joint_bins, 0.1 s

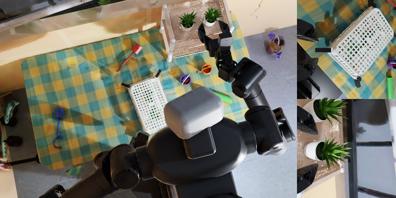R joints 9 -23 2 -141 -43 52 -38, 489 -239 318, 90 -8 -43, -8 -100 0, 67. L joints 51 66 -26 -147 38 35 34, 89 157 108, 37 -29 -88, -63 -78 0, 35. Camera 19 146 1798, 15 -4 -99, -24 -97 0

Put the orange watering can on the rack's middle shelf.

140 128 122 113 124 131 125 185 128 128 128 128 128 128 128 98
